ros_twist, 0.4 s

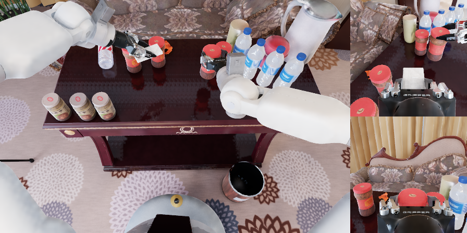R 685 -104 192, 92 19 -33, 19 -98 -1, 67. L 673 119 192, 37 -64 -67, -86 -50 0, 50. Camera 74 -1 764, 49 3 -87, 5 -100 0

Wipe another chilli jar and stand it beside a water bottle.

right_twist: {linear: {x: 0.012, y: -0.116, z: -0.045}, angular: {x: 0.00, y: 0.01, z: -0.31}}
right_gripper: {position: 0.027}
left_twist: {linear: {x: 0.044, y: 0.082, z: 0.096}, angular: {x: 0.00, y: 0.01, z: 0.15}}
left_gripper: {position: 0.007}
